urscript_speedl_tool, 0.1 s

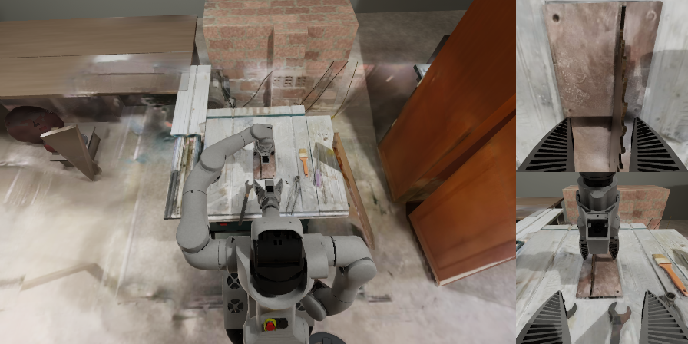R 35 1179 606, -2 54 84, 100 0 2, 119. L 19 1269 827, -2 94 34, -100 0 -4, 92. Camera 1292, -1 87 49, 100 1 0

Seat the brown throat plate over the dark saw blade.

speedl(in_tool([0.000, 0.000, 0.000, 0.00, 0.00, 0.00]), a=5) # right
rq_move(0) # right
speedl(in_tool([-0.001, -0.001, 0.006, 0.00, 0.00, 0.00]), a=5) # left
rq_move(58) # left
